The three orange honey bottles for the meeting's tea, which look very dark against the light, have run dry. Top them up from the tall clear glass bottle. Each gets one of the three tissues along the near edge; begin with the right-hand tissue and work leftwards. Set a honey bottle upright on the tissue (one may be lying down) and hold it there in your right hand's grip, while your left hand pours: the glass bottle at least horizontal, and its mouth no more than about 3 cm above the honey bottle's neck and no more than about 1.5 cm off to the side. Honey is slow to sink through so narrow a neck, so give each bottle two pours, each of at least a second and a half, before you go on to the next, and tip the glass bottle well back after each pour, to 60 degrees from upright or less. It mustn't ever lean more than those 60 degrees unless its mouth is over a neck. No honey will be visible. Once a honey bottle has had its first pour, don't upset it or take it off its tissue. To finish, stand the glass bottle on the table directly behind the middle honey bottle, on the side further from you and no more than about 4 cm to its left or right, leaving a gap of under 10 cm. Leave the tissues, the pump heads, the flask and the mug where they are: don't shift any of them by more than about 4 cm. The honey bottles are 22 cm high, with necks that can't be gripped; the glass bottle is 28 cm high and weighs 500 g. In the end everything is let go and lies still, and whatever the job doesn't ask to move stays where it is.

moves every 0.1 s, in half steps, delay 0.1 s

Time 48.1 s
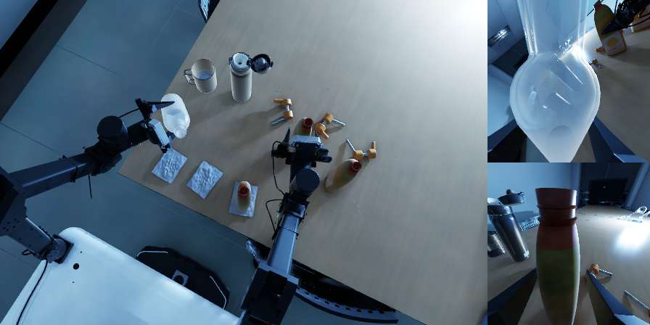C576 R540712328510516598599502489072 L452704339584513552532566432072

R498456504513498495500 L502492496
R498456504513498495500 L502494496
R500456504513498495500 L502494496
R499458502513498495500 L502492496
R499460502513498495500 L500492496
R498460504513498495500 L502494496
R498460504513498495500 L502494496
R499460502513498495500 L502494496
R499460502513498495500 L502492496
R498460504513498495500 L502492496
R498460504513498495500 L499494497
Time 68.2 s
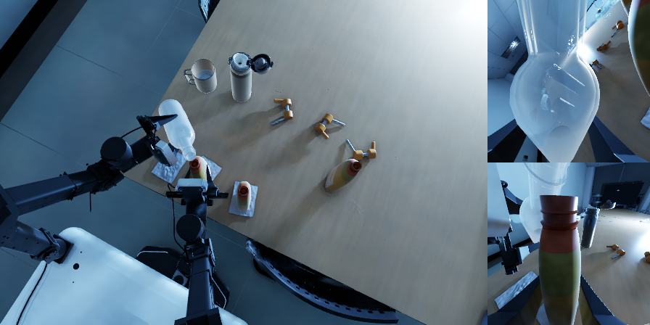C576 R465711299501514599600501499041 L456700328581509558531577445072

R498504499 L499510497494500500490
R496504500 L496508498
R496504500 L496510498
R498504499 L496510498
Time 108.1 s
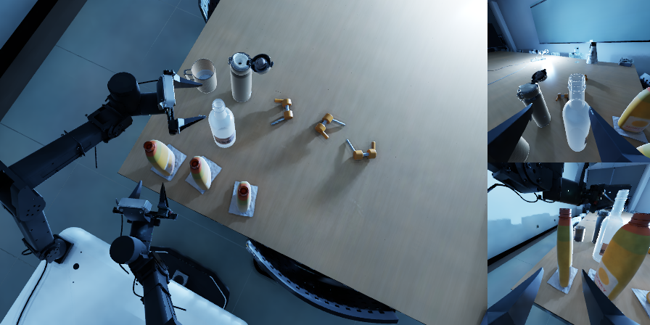C576 R433707286510513599600501490058 L474684339598512514513508401085

L497530497488500508500
L497530497488500508500
L497532497487500510500
L497532497487500510500
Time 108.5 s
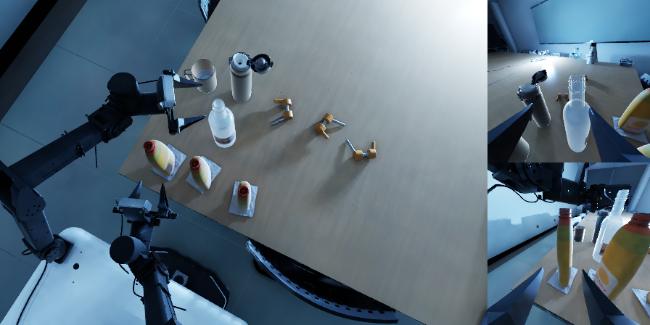C576 R433707286510513599600501490058 L474684339598512514513508401085

L497534497487500510500
L497532497487500510500
L497532497487500510500
L497532497487500510500
L497534497487500510500
L497532497487500510500
L497526497491500507500
L497526497491500507500
L497524497491500507500
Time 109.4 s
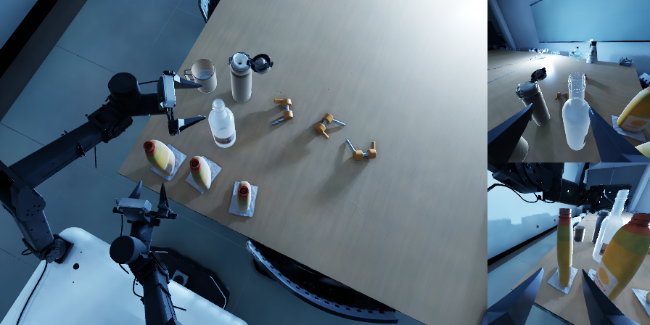C576 R433707286510513599600501490058 L474685339598513514513507401085

L497524497491500507500
L497524497491500507500
L497524497491500507500
L497524497491500507500
L498518499493500506500
L498512499
L500506500
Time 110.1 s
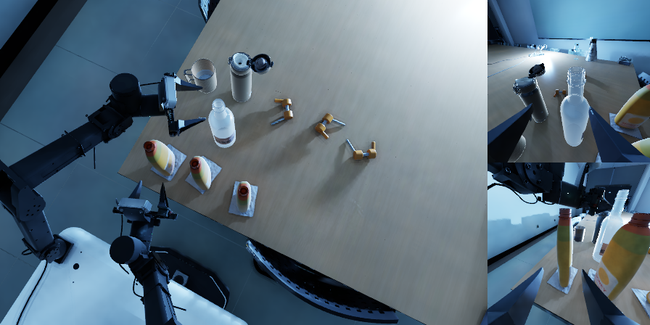C576 R433707286510513599600501490058 L474687338598516514513504401085

L500504500
L500504500
hold
L500504500
L500504500
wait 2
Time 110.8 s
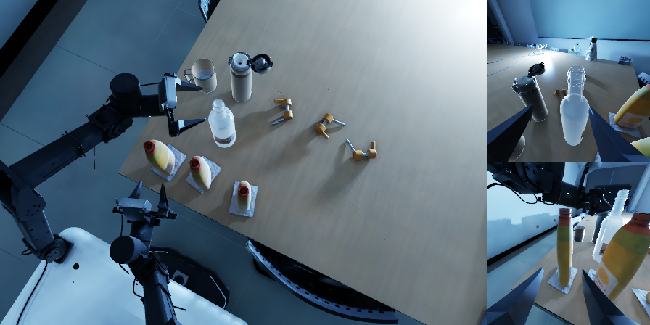C576 R433707286510513599600501490058 L474687338598516514513504401085

hold
hold
hold
hold
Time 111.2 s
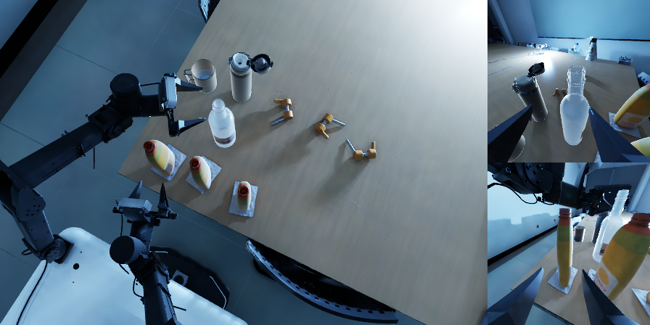C576 R433707286510513599600501490058 L474688338598516513513504401085

hold
hold
hold
hold
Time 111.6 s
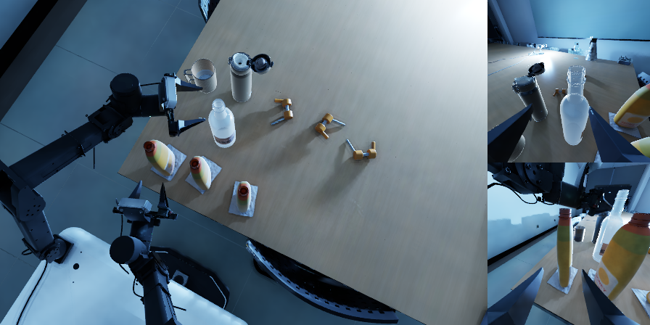C576 R433707286510513599600501490058 L474688338598516513513504401085

done
